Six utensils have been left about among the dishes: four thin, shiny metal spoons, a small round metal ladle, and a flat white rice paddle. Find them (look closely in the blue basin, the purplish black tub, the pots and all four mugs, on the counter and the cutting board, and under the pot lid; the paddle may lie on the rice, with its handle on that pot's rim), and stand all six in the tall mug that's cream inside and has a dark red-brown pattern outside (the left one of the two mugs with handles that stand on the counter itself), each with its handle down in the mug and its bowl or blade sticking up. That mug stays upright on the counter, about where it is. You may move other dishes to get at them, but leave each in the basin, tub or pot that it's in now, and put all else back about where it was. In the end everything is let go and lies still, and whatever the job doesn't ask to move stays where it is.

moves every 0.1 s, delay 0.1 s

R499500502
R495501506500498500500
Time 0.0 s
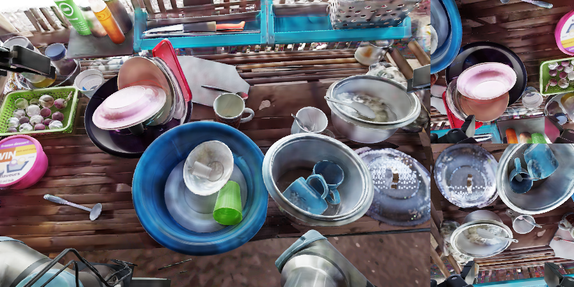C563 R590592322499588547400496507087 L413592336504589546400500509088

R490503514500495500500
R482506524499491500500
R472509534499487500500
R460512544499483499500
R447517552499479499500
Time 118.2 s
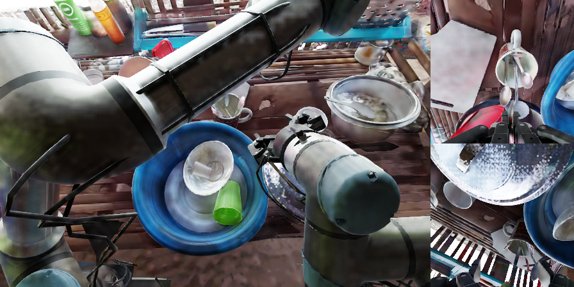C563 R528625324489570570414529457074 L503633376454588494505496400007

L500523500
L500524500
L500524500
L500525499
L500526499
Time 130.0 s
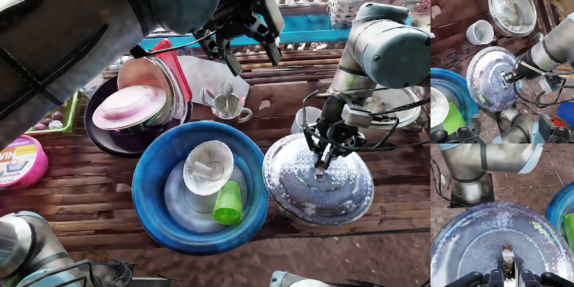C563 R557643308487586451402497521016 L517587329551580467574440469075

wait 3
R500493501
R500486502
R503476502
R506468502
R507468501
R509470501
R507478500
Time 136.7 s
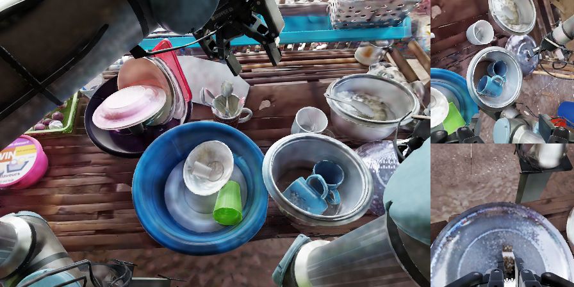C563 R618665310492590458402500520016 L517587329551580467574440469075

R494524504
R496525502
R497520501
R497515500
R498509500
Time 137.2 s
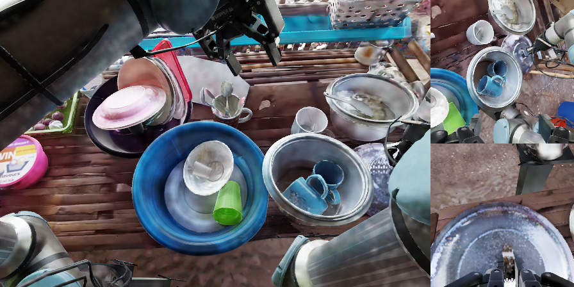C563 R617671311492590458402500520016 L517587329551580467574440469075

R498505500500500500525
R498503499500500500525
R498502499500500500525
R498501499500500500525
R498501499500500500519
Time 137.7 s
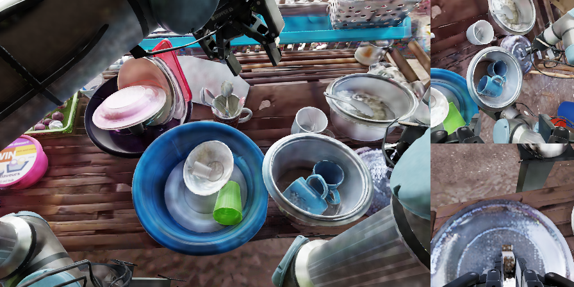C563 R617673312492591458402500520030 L517587329551580467574440469075

R498501499500500501505
hold
hold
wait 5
R500487503
R500474506
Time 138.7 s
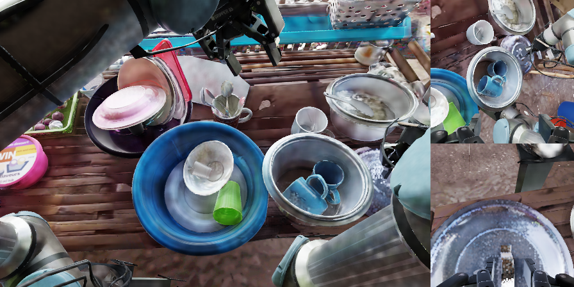C563 R617673311491590458402499520041 L517587329551580467574440469075

R499457513500493501500
R496444519500486502500
R493442523500478504500
R491443525500473505500
R490446526499470506500
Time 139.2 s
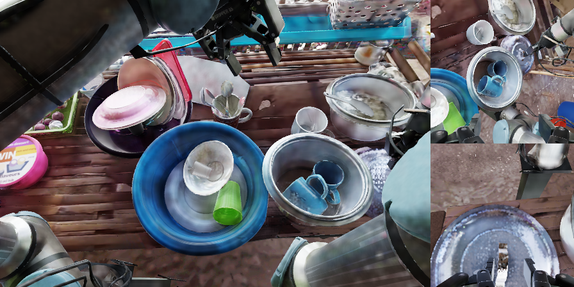C563 R616661315493590457401497510041 L517587329551580467574440469075

R489448526499468506500
R488450526499467506500
R488450526499466506500
R488452526499467506500
R488453526499467506500
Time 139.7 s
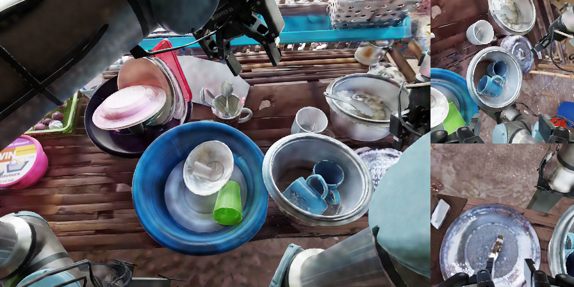C563 R612646323501589455403490478041 L517587329551580467574440469075

R490460522500472506500
R492466519500477505500
R495477513500484503500
R497485508500490502500
R498492505500495501500
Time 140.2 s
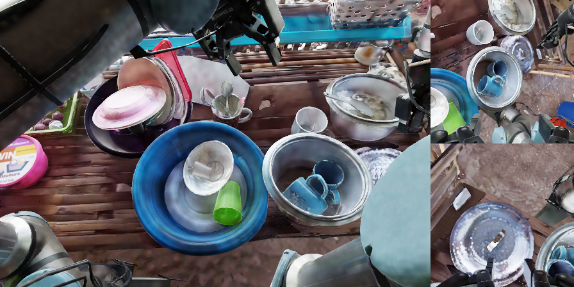C563 R609635329509590456414485451041 L517587329551580467574440469075

R499496503
R500498502
R500499502
hold
hold
hold
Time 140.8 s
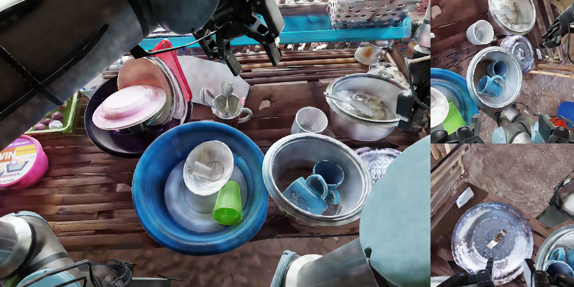C563 R609634329509590457415484450041 L517587329551580467574440469075

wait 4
R499501503500497500500
R495504514500491502500
R488508529500481504500
R479514548500469507500
R468520564500459510500
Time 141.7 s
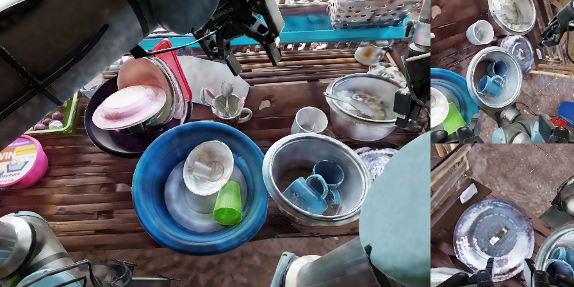C563 R608634333511590457419483444041 L517587329551580467574440469075

R457526577500450512500
R446531585499444513500
R438534587499441513500
R432535584498441513500
R432534575498445511500
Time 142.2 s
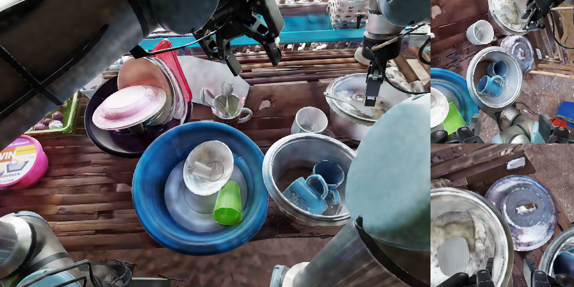C563 R595642355520592465459475412041 L517587329551580467574440469075

R438530562497453509500
R451524546498464507500
R467516530498477504500
R480509517499486502500
R490505509500493501500
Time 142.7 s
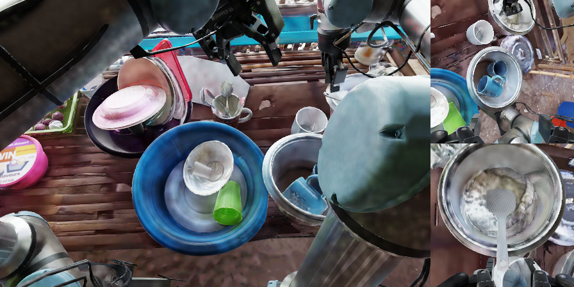C563 R579650373525593473504471404041 L517587329551580467574440469075

R495502504500497500500
R498501502
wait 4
R502506499
R504511497
R505516495
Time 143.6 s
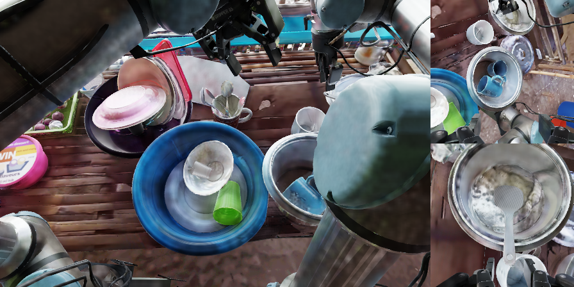C563 R577651375526593474508471405041 L517587329551580467574440469075

R507520493
R507522493499501501500
R508523492
R508523492
R506519494
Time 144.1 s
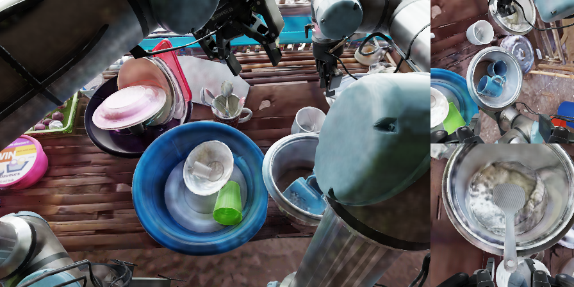C563 R579657373526593474508471405041 L517587329551580467574440470075

R504513495
R502508497
R501505498500500500460
R501503499500500500460
R501502499500500500460
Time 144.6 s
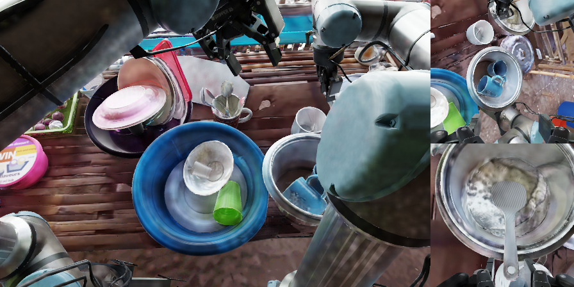C563 R580660372525593474507471405041 L517587329551580467574440470075

hold
R501501499499500500470
R500501499499500500480
R500501499499500500480
R500500499500500500480
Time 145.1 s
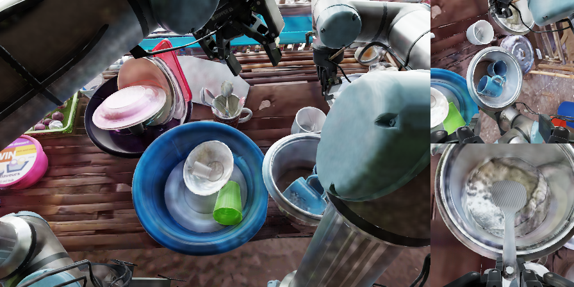C563 R580661372526593473507471405020 L517587329551580467574440470075

hold
hold
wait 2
R497487499
R494476500
R489455498
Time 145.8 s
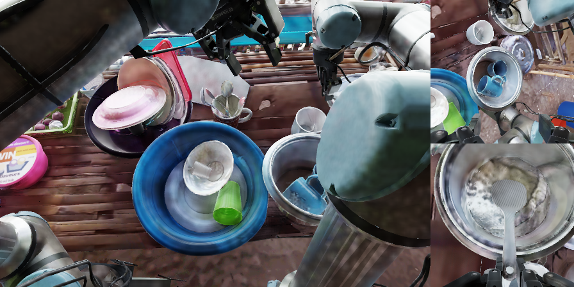C563 R580660372526593473507471405020 L517587329551580467574440470075

R485437498
R483423496
R482415494
R482412492
R482412492
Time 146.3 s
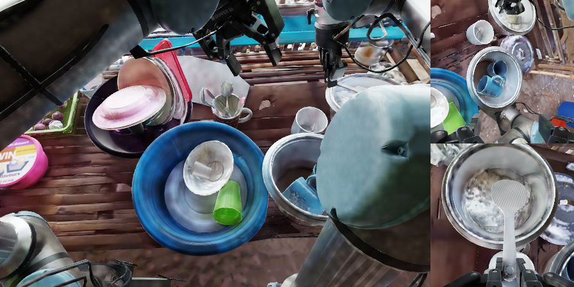C563 R576642371526593473507471405020 L517587329551580467574440470075

R484424492
R487436493
R491456495
R494472497
R496485499
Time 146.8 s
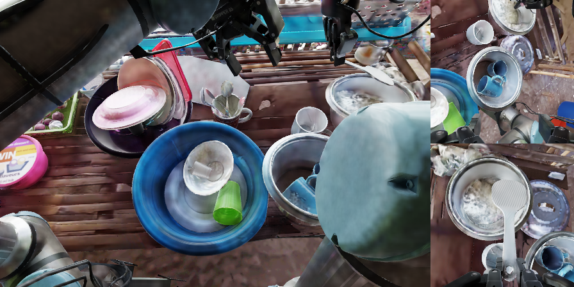C563 R572621369526593474507471405020 L517587329551580467574440470075

R498492500
R499496500
R499497500
hold
hold
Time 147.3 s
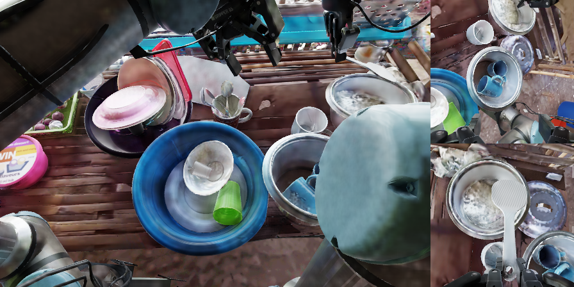C563 R571619369526593473507471405020 L517587329551580467574440470075

R499500498499502501490
R498504491498506503490
R496510481496512505490
R494517468493520508490
R490523454490528511490
R485526442486537513490
R478526432482545514490
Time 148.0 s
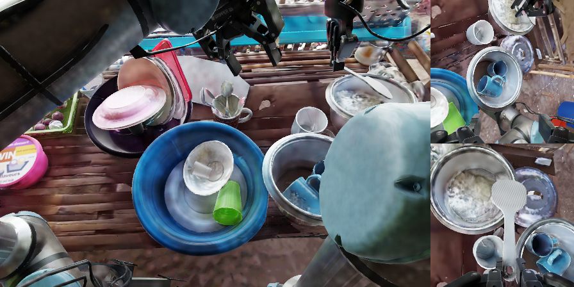C563 R569622362515593466495466406020 L517587329551580467574440470075

R470523425478553515490
R463517422473560515490
R456510423468566515490
R450501428463570514490
R446491437458573514490
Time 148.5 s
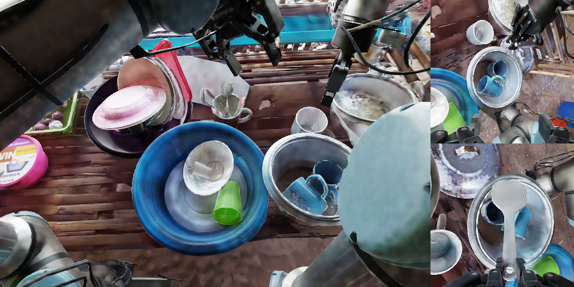C563 R560629340476582448455443431020 L517587329551580467574440470075

R444482449453574513490
R446475463448573513490
R451470478445572514490
R458468492442569515490
R466468505441565515490
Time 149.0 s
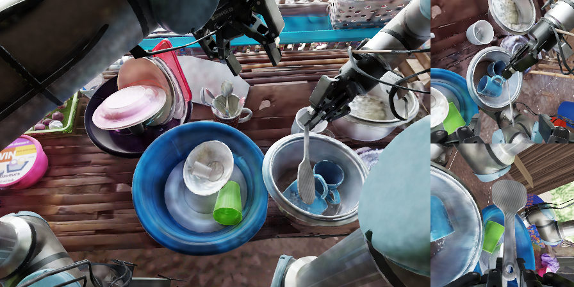C563 R544624324426549454441420510020 L517587329551580467574440470075

R476470515442560516490
R485474522444554517490
R493478525447548518490
R500483526453542517490
R504488525459535516490
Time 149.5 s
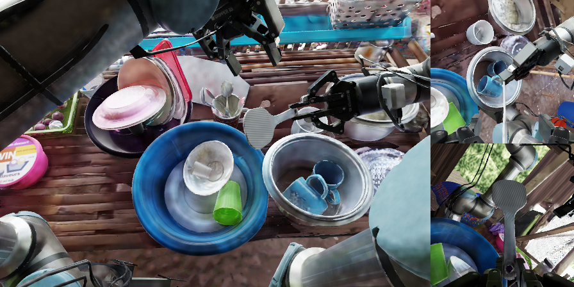C563 R536615328402516491483441579020 L517587329551580467574440470075

R506492521467528513490
R506495516476520510490
R505497510485513507490
R503499506491507504490
R502499503495504502490
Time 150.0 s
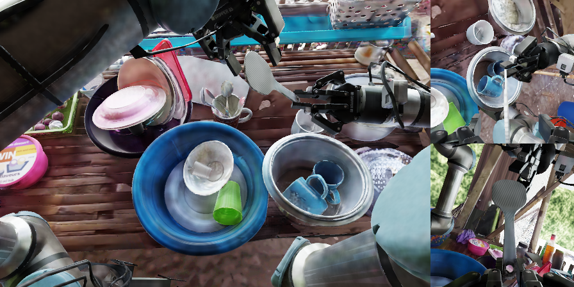C563 R538613334401504515513469594020 L517587329551580467574440470075

R501500502498502501490
hold
hold
hold
hold
L500500500500500500460
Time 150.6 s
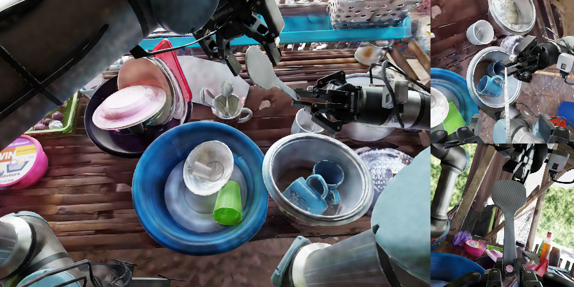C563 R538613334402503517516471594020 L517587329551580467574440470075

L500500500500500500460
L500500500500500500460
hold
L500500500500500500460
L500500500500500500460
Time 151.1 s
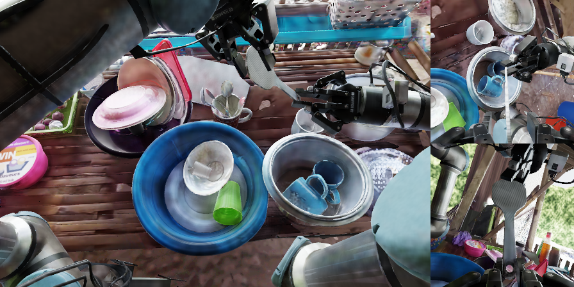C563 R538613334402503517516471594020 L517587329551580467574440469042

L500500500500500500465
L500500500500500500466
L500500500500500500475
L500500500500500500488
hold
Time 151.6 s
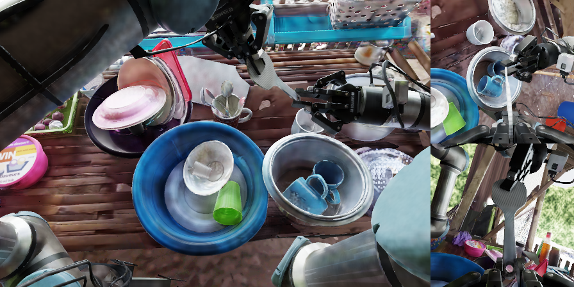C563 R538613334402503517516471594020 L517587329551580467574440470005

hold
R500500500499500500540
R500500500499500500540
R500500500499500500540
R500500500500500500540
